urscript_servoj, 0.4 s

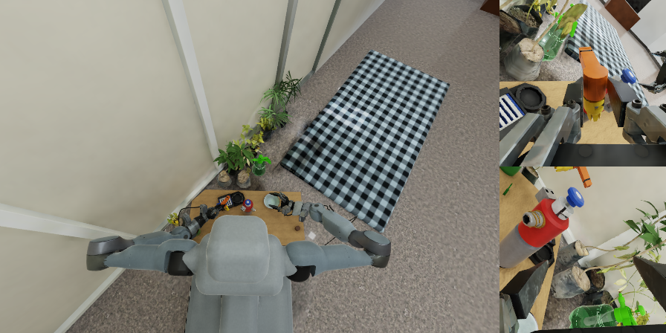R joints -24 12 -58 99 -19 41 16, 349 -156 329, 33 90 -28, 59 3 80, 90. L joints 64 -9 37 -118 -85 -32 15, 306 130 330, 66 -71 -26, -43 -63 65, 24. Camera -4 -20 1557, 42 -1 -91, 2 -100 2
servoj([-0.4226, 0.2121, -1.0120, 1.7359, -0.3331, 0.7209, 0.2838]) # right
rq_move(29) # right
servoj([1.1237, -0.1653, 0.6391, -2.0610, -1.4885, -0.5600, 0.2644]) # left
rq_move(196) # left

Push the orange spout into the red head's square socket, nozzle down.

servoj([-0.5066, 0.2750, -1.1204, 1.7734, 0.1861, 0.6687, 0.1266]) # right
servoj([1.2885, -0.2073, 0.5659, -2.0485, -1.1098, -0.6438, 0.0718]) # left
rq_move(255) # left
